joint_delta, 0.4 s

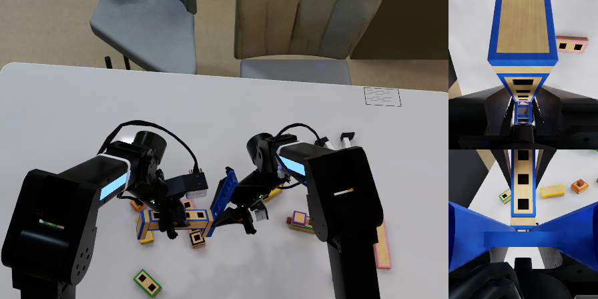R joints 16 139 91 -49 -47 94, 351 -8 133, -30 72 -62, 95 21 -22, 31. L joints -17 122 76 -40 30 58, 343 57 159, -11 -45 -89, 95 21 -23, 31. Camera 6 -11 1023, 50 -2 -86, -4 -100 1

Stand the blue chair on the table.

R518480483523488537469 L493503504502520503469
